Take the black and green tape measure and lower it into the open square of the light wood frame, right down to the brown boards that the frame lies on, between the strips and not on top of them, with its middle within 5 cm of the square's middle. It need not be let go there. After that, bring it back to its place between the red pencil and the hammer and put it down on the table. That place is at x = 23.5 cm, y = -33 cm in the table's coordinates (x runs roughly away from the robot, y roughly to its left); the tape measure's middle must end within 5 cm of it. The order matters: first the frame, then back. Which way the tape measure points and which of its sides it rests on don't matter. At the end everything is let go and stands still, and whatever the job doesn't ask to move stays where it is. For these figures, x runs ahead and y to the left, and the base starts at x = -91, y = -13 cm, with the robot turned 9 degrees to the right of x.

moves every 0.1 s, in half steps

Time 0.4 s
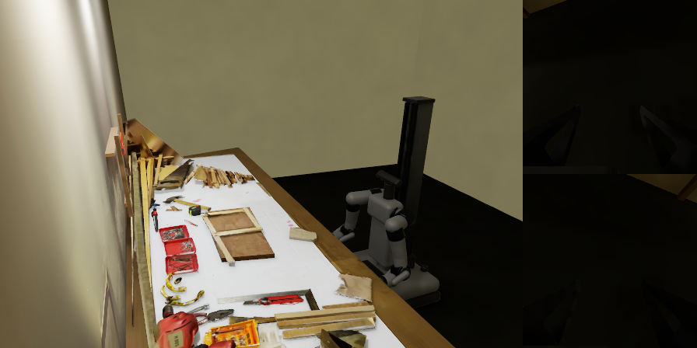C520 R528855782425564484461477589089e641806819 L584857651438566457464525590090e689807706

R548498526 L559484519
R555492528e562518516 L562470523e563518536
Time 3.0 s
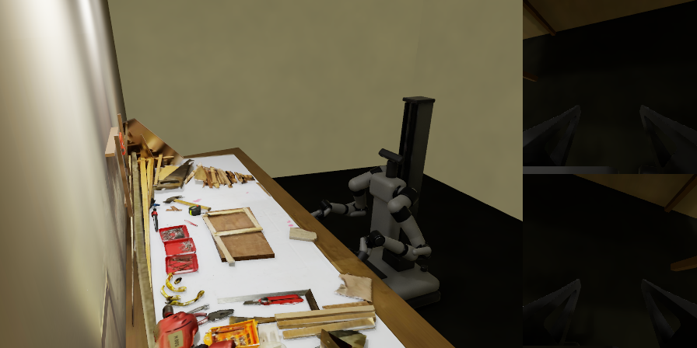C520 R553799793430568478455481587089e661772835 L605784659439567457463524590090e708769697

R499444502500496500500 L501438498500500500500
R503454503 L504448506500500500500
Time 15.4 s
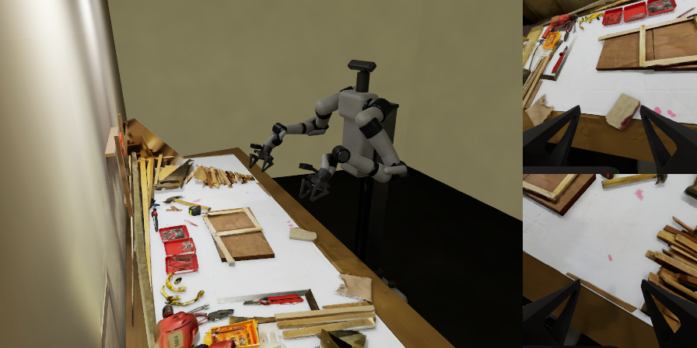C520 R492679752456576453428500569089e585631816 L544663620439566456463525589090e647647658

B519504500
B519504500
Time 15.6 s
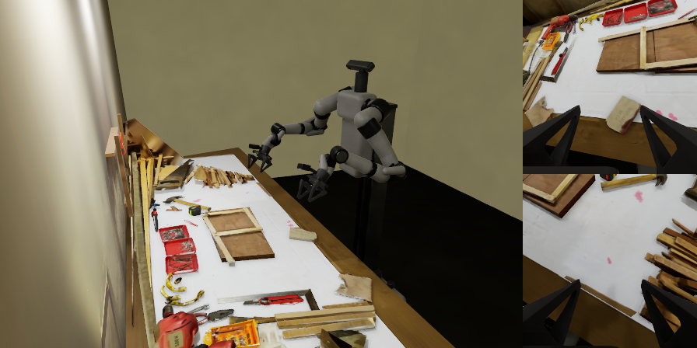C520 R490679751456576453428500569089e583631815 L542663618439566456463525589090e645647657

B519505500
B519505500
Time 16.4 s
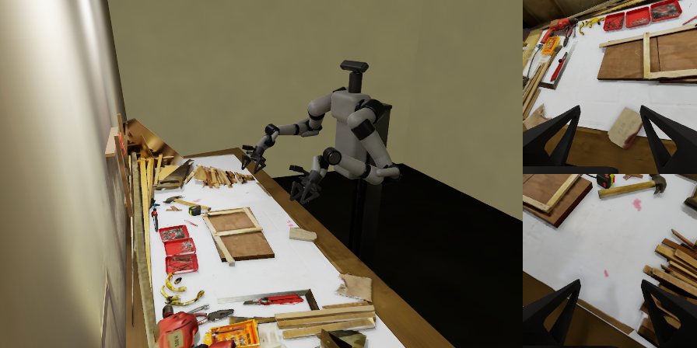C520 R482679745456576453428500569089e575631809 L534663613439566456463525589090e637647651

B519505500
B519505500
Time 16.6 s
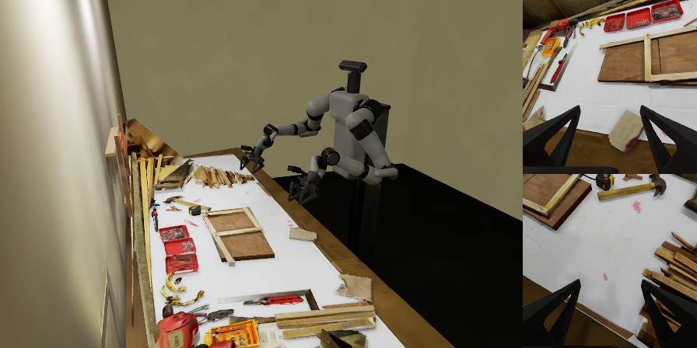C520 R479679744456576453428500569089e573631808 L532663611439566456463525589090e635647650

B519504500
B519504500
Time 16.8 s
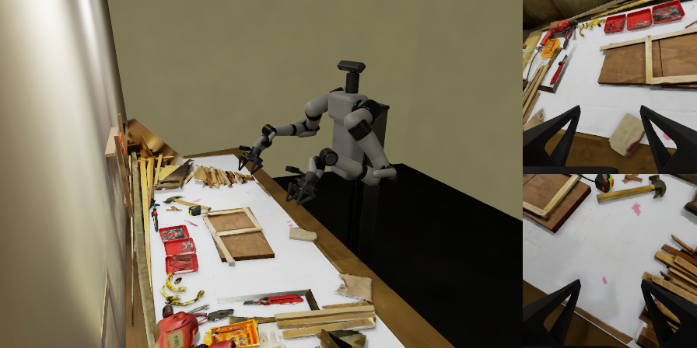C520 R477679743456576453428500569089e571631806 L529663610439566456463525589090e633647649

B519504500
B519504500
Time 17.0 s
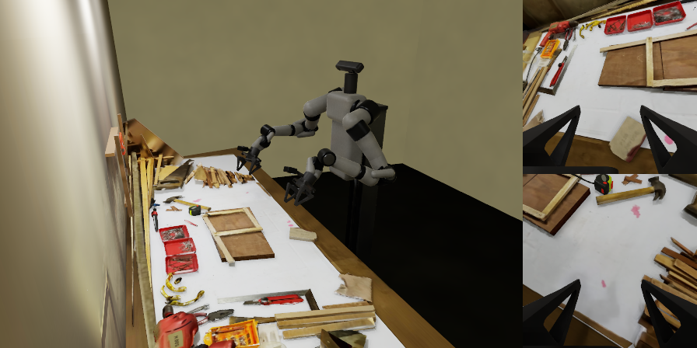C520 R475679741456576453428500569089e569631805 L527663609439566456463525589090e631647647

B519504500
B519505500
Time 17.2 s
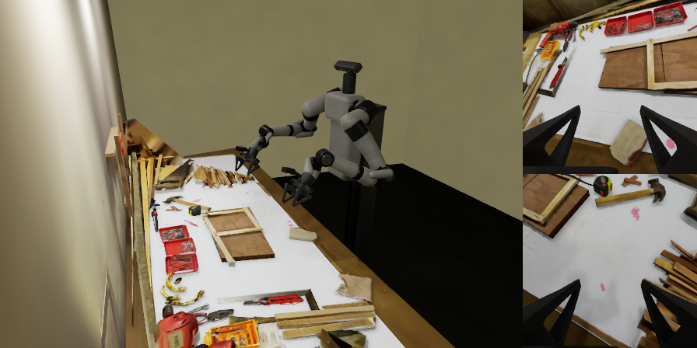C520 R473679740456576453428500569089e566631804 L525663608439566456463525589090e629647646

B519505500
B519505500
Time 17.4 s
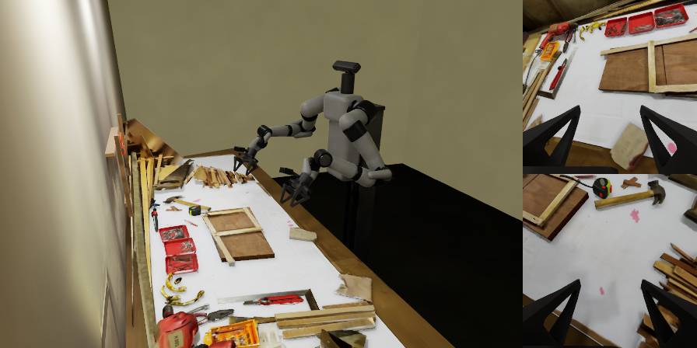C520 R471679739456576453428500569089e564631802 L523663606439566456463525589090e627647645

B519504500
B519504500
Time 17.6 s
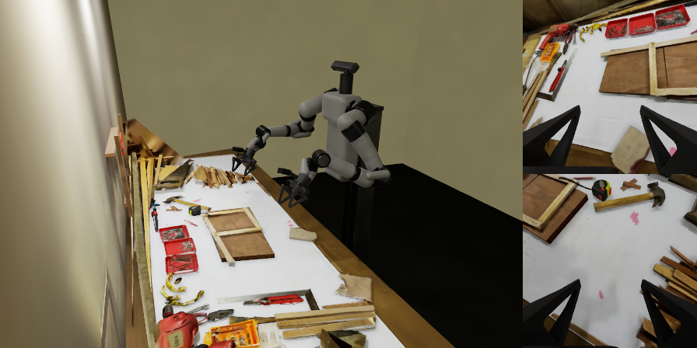C520 R470679738456576453428500569089e563631801 L522663605439566456463525589090e625647644

B519504500
B519504500
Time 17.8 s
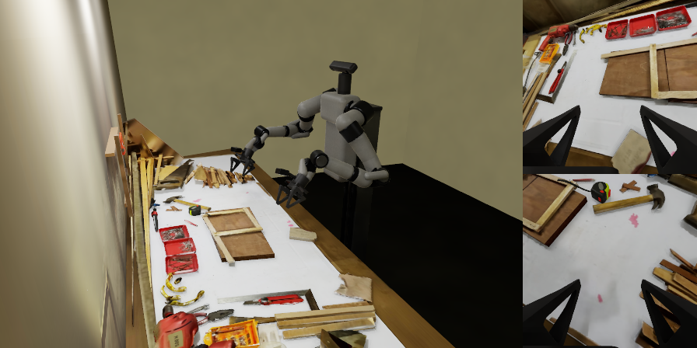C520 R468679736456576453428500569089e561631800 L520663604439566456463525589090e623647642

B519505500
B519505500
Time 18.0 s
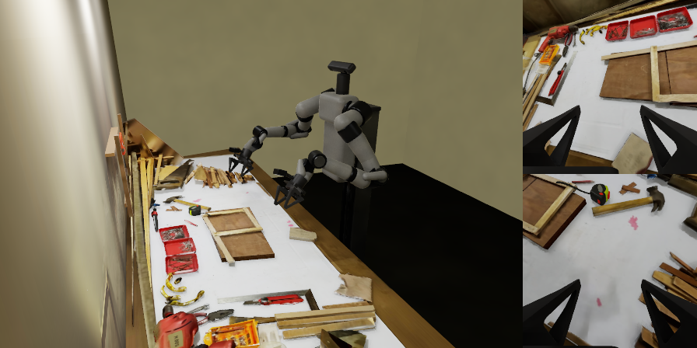C520 R465679735456576453428500569089e558631798 L517663602439566456463525589090e620647641

B519505500
B519504500
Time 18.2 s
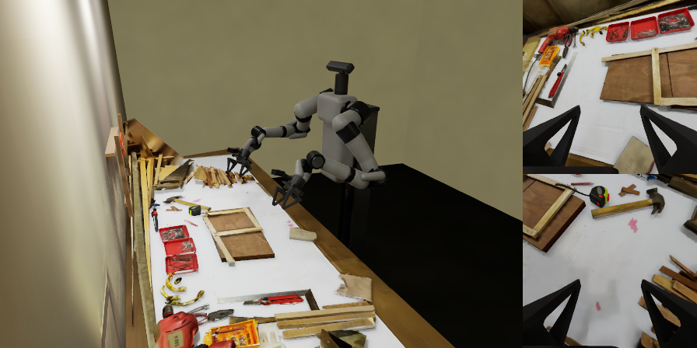C520 R463679734456576453428500569089e557631797 L515663601439566456463525589090e619647640

B519504500
B519504500
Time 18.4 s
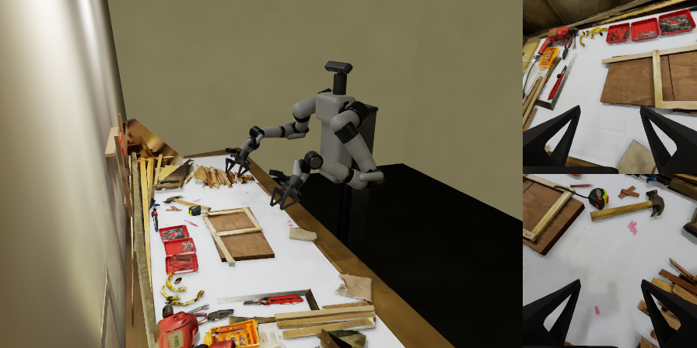C520 R461679732456576453428500569089e554631796 L513663599439566456463525589090e616647638

B519504500
B519505500
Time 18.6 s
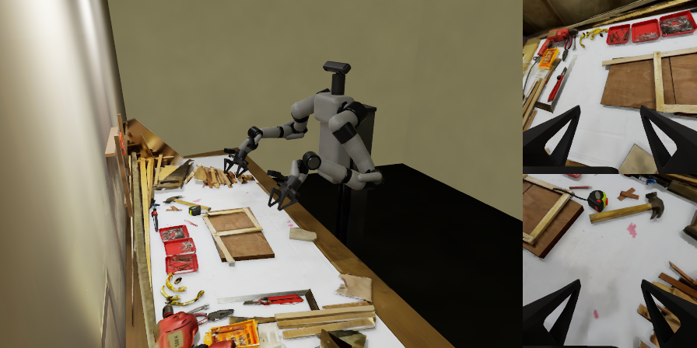C520 R459679731456576453428500569089e552631794 L511663598439566456463525589090e614647637

B519505500
B519505500
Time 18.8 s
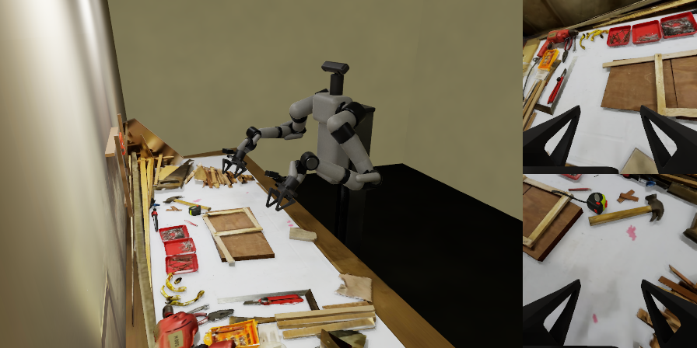C520 R457679729456576453428500569089e550631793 L509663597439566456463525589090e612647635

B519504500
B519504500
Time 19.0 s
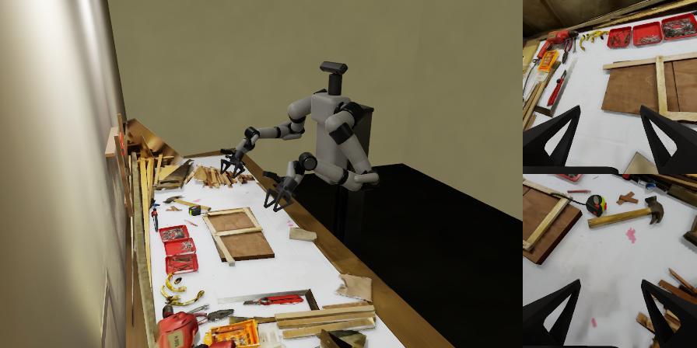C520 R455679728456576453428500569089e548631792 L507663595439566456463525589090e610647634

B519504500
B519504500
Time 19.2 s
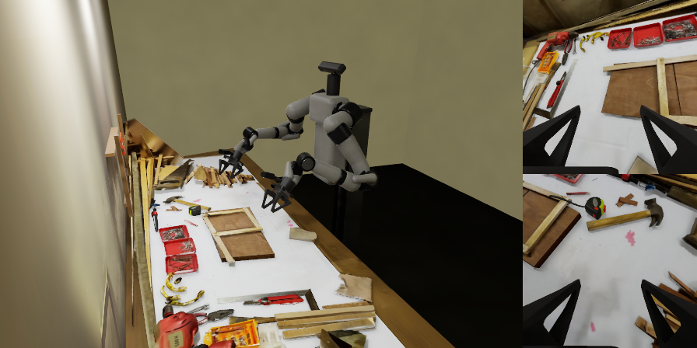C520 R453679727456576453428500569089e546631790 L505663594439566456463525589090e608647633

B519505500
B519505500
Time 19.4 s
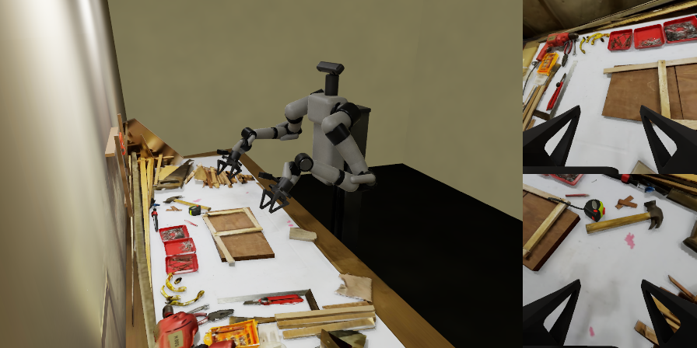C520 R451679725456576453428500569089e544631789 L503663593439566456463525589090e606647631

B519505500
B519504500
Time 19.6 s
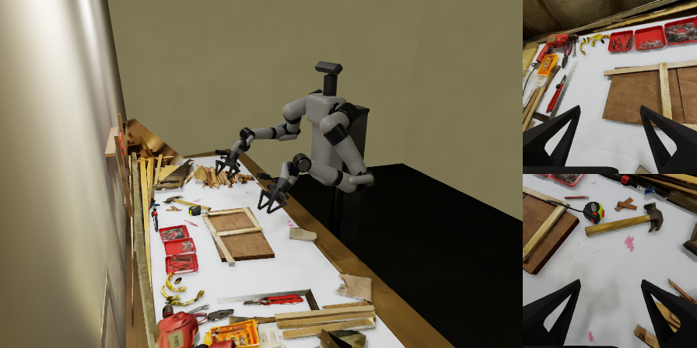C520 R448679724456576453428500569089e542631788 L500663591439566456463525589090e604647630

B519504500
B519504500
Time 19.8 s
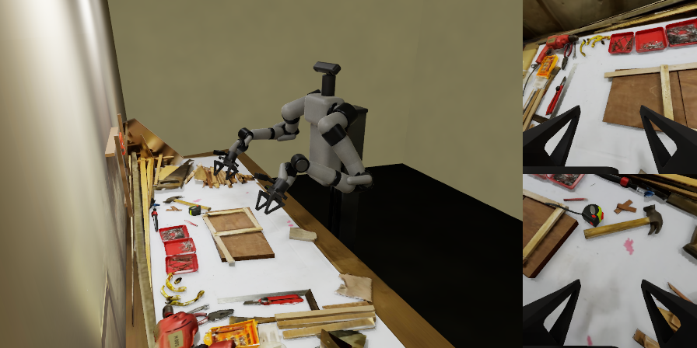C520 R446679722456576453428500569089e540631786 L498663590439566456463525589090e602647628

B518504500
B518504500
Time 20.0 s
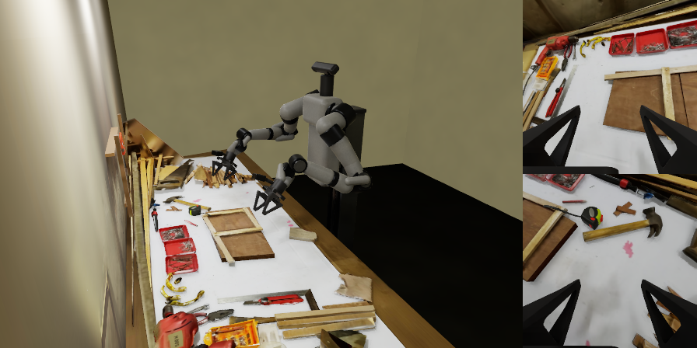C520 R444679721456576453428500569089e538631785 L496663589439566456463525589090e600647627

B519504500
B519505500
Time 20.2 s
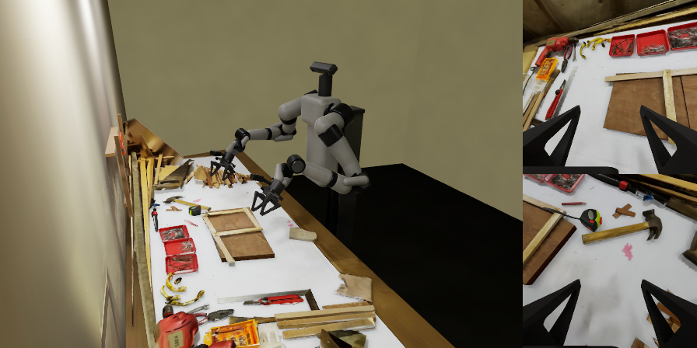C520 R442679720456576453428500569089e536631784 L494663587439566456463525589090e598647626

B519505500
B519505500
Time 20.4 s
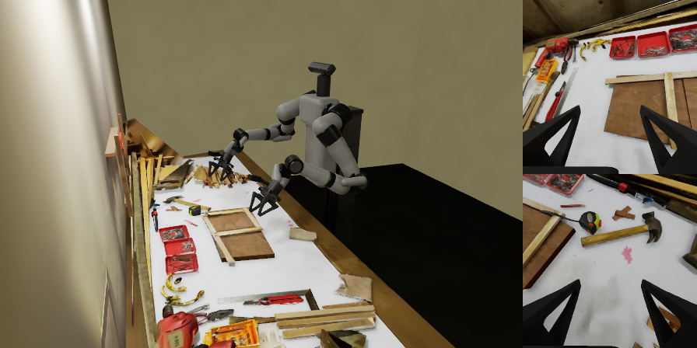C520 R440679718456576453428500569089e533631782 L492663586439566456463525589090e596647625

B519504500
B519504500
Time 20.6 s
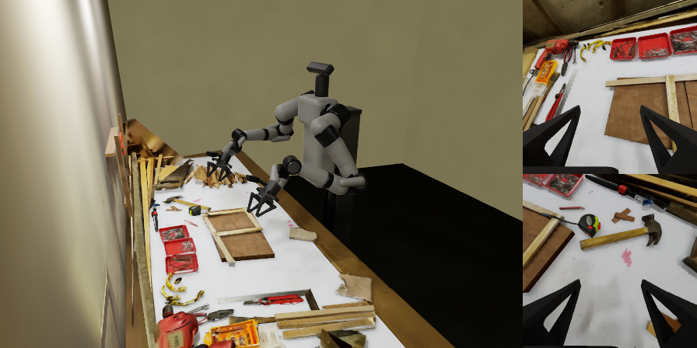C520 R438679717456576453428500569089e531631781 L490663585439566456463525589090e594647623

B519504500
B519504500
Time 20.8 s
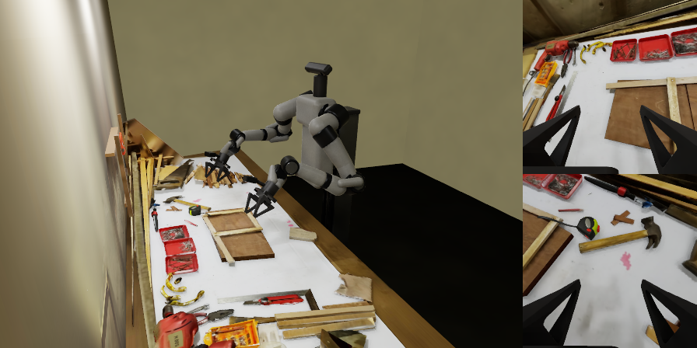C520 R436679716456576453428500569089e529631780 L488663583439566456463525589090e591647622

B519505500
B519505500
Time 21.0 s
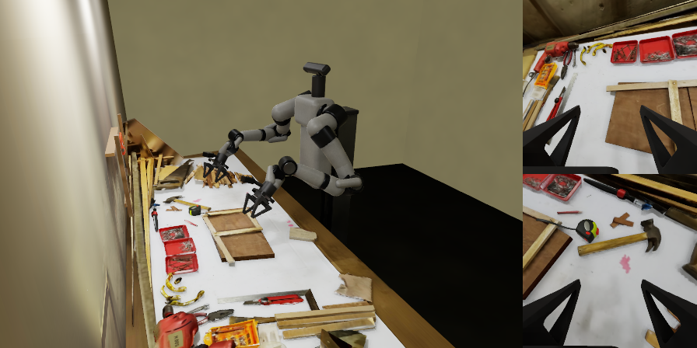C520 R435679715456576453428500569089e528631779 L487663582439566456463525589090e590647621

B519505500
B519504500
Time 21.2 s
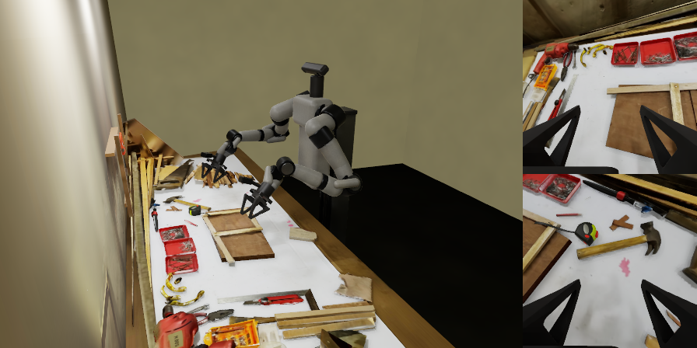C520 R432679713456576453428500569089e525631777 L484663581439566456463525589090e587647619

B519504500
B519504500
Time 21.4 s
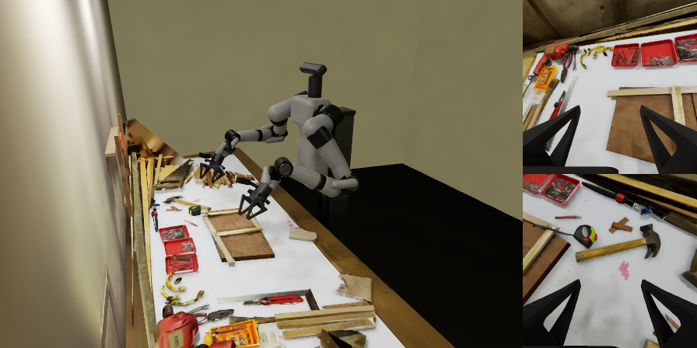C520 R430679712456576453428500569089e523631776 L482663579439566456463525589090e585647618

B519504500
B519505500
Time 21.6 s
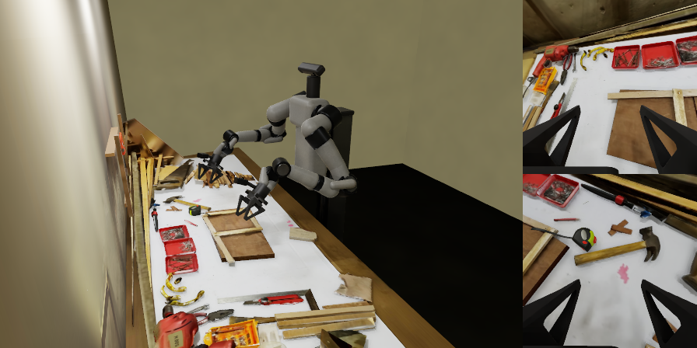C520 R428679710456576453428500569089e521631774 L480663578439566456463525589090e583647616

B519505500
B514504500
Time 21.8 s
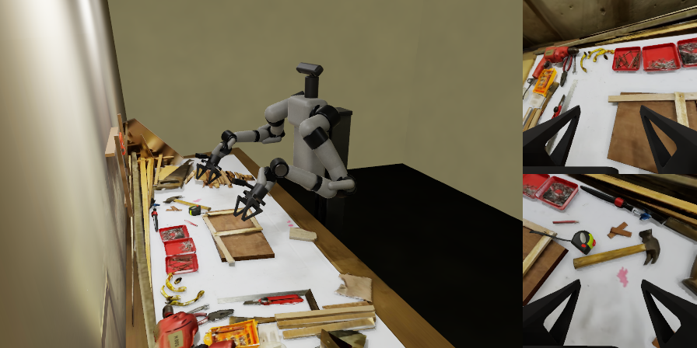C520 R426679709456576453428500569089e519631773 L478663577439566456463525589090e581647615

B509502500
hold
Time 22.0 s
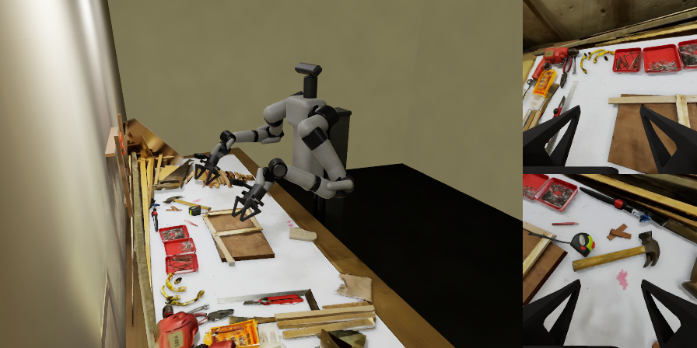C520 R425679708456576453428500569089e518631772 L477663576439566456463525589090e580647614

hold
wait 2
R496502479505484498500
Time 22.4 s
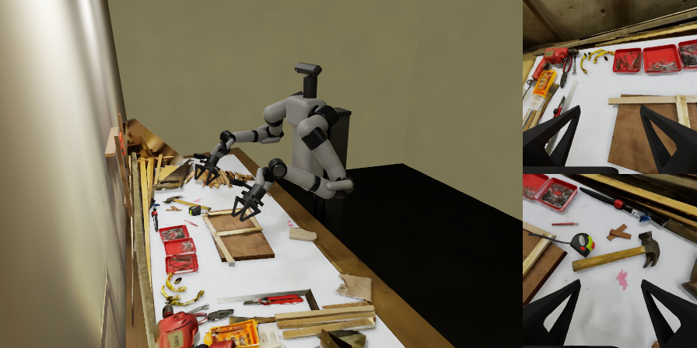C520 R425680708457577453426501568089e517630772 L477663576439566456463525589090e580647614

R492504460510470497500
R484498453512462498500
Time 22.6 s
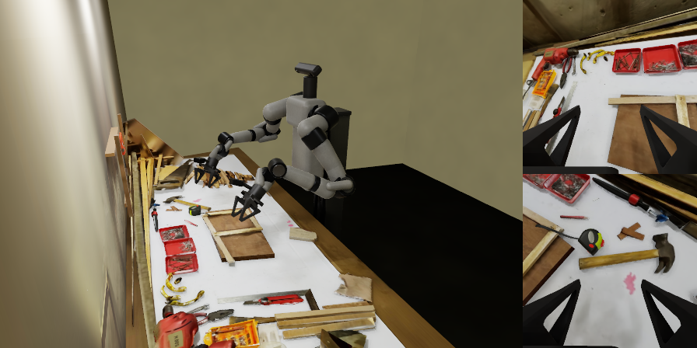C520 R426682703465579450419501558089e511626773 L476663576439566456463525589090e580647614

R476490456513462501500
R476490456513462501500
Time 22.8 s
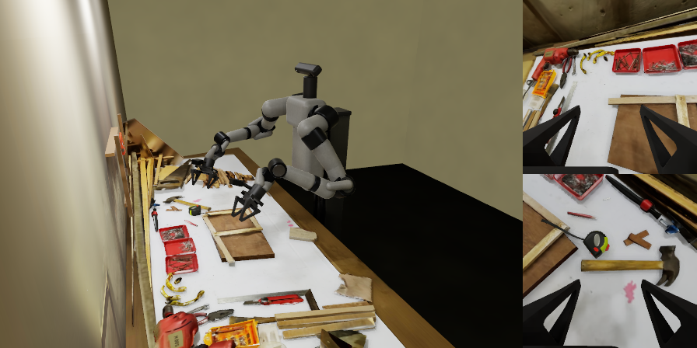C520 R425682698473582449412499547089e504622772 L476663576439566456463525589090e580647614

R480494453511462500500
R477494454510464502500
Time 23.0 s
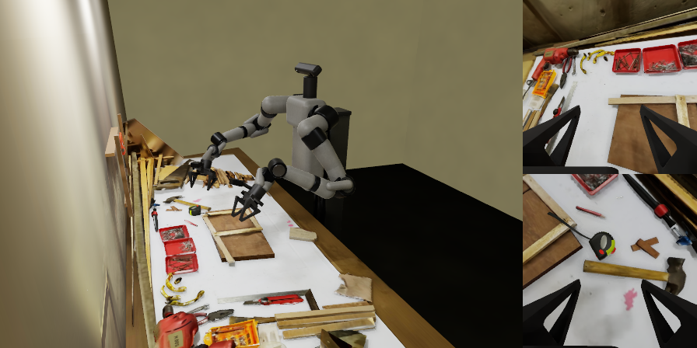C520 R424684695480584450406498534089e499618769 L476663576439566456463525589090e580647614

R479496451510464502500
R483500446509462499500
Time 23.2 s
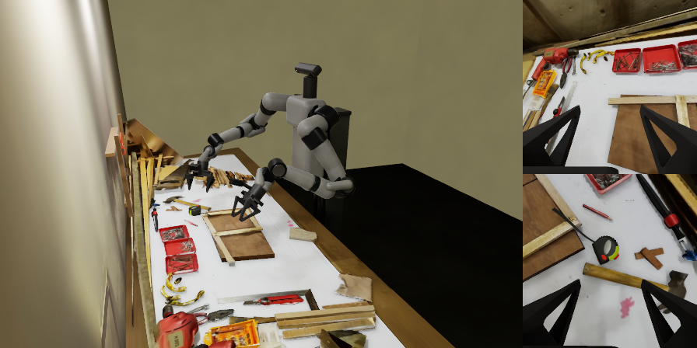C520 R423685690487586451402498522089e494617766 L476663576439566456463525589090e580647614

R482504448510462497500
R482502454509466499500
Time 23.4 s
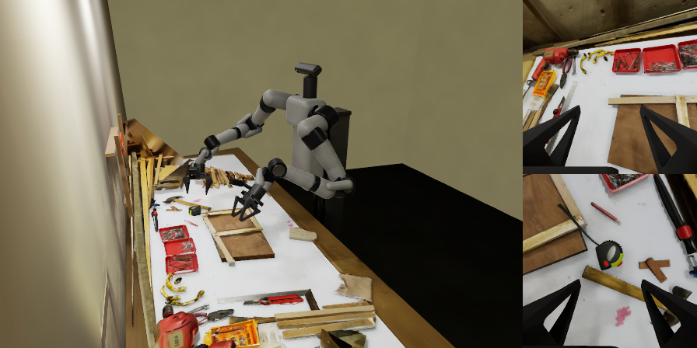C520 R422687686495588454400499509089e490616761 L476663576439566456463525589090e580647614

R485500457506470500500
R488502465504476500500
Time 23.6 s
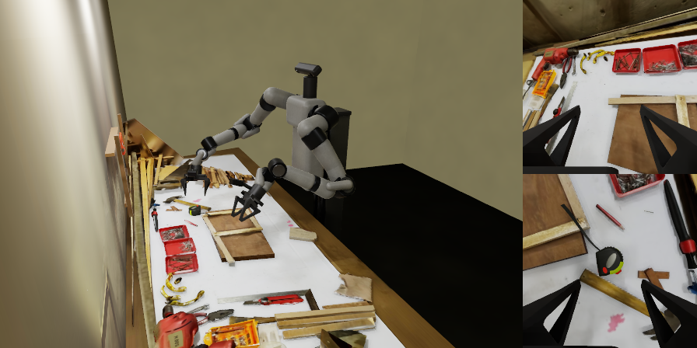C520 R421687682500589455400499499089e487616758 L476663576439566456463525589090e580647614

R494502478503488499500
R496502483502490501500
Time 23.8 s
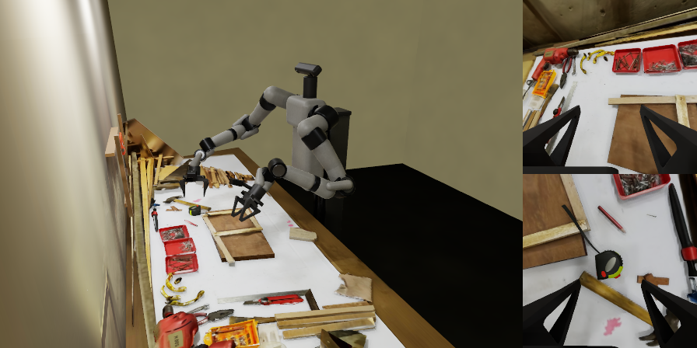C520 R420688681501590456400499496089e486616756 L476663576439566456463525589090e580647614

R498506484504488500500
R498508484504486500500
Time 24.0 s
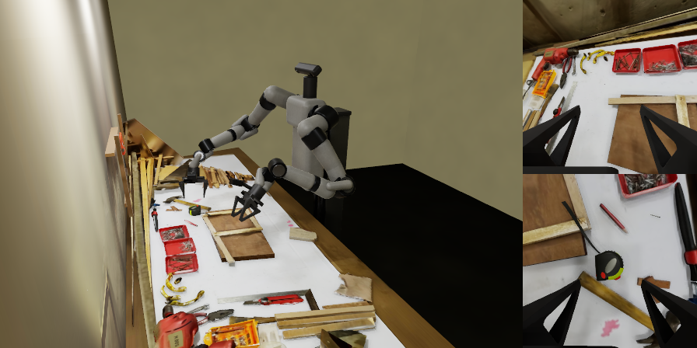C520 R420689680503591458400500491089e485616754 L476663576439566456463525589090e580647614

R497504481503488499500
R496502483503488499500
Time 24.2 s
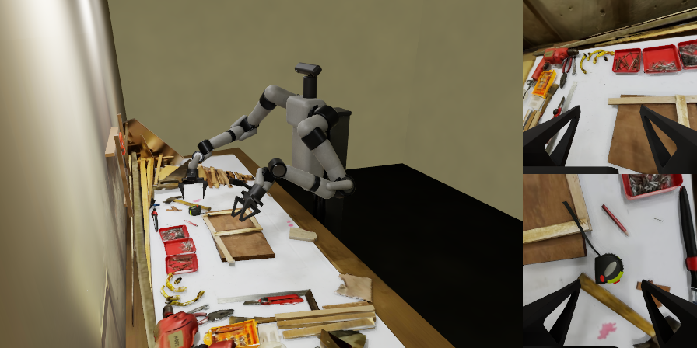C520 R420690678505591459401500487089e484616752 L476663576439566456463525589090e580647614

R497504486503488499500
R499502487502490501500
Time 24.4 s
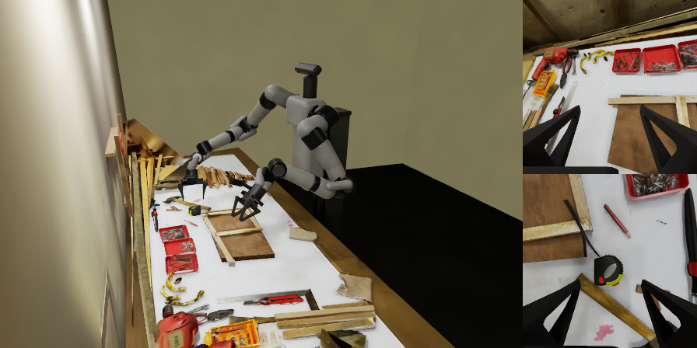C520 R419691677507591460401500483089e483616750 L476663576439566456463525589090e580647614

R499500491
R500498496
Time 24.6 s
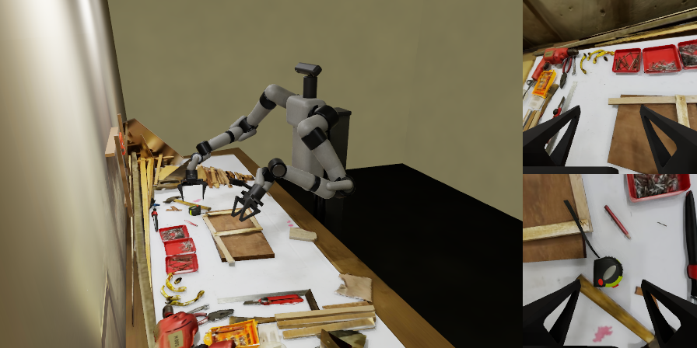C520 R419691677507591460402500482089e483616749 L476663576439566456463525589090e580647614

hold
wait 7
R502518494500500500486
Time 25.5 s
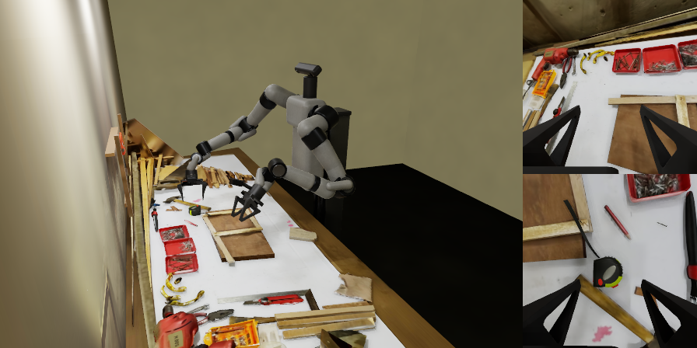C520 R419691677507592460402500482086e483616749 L476663576439566456463525589090e580647614

R506536490500500500486
R507530488498500499493
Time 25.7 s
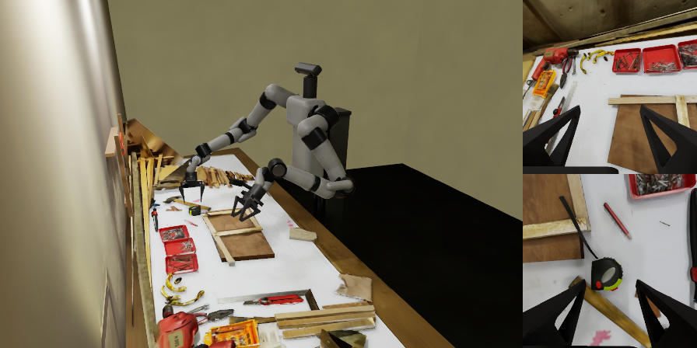C520 R419694676508592461402501481074e483618747 L476663576439566456463525589090e580647614

R509528488
R503530493
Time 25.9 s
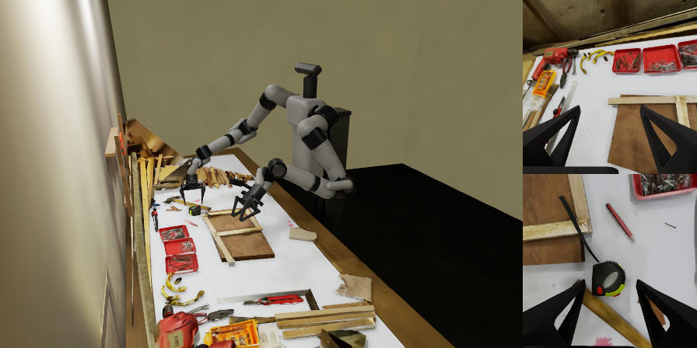C520 R420696675509591461402501480075e483619746 L476663576439566456463525589090e580647614

R502530494
R503524493
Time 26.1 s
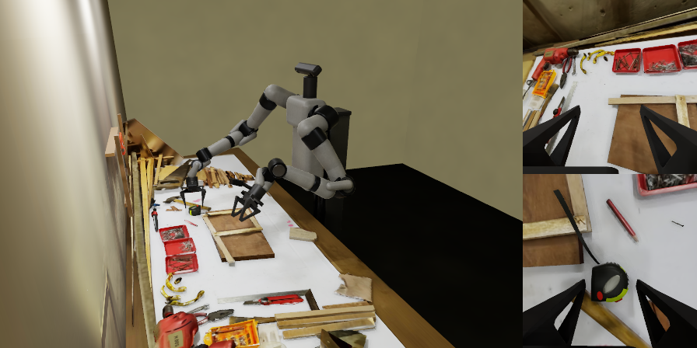C520 R421699674509591461402502480075e483620745 L476663576439566456463525589090e580647614

R500514494
R497514497
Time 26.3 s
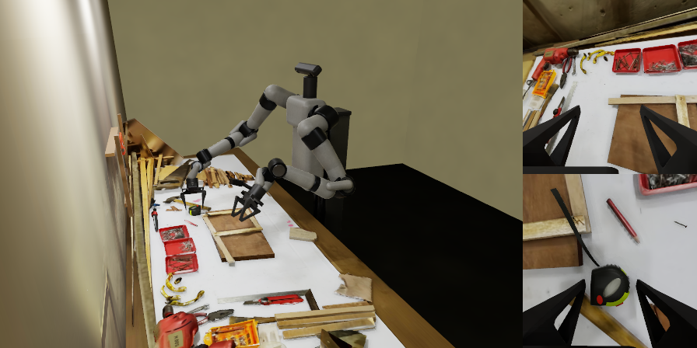C520 R421700674509591461402502480075e483621744 L476663576439566456463525589090e580647614

R496516499
R498518499
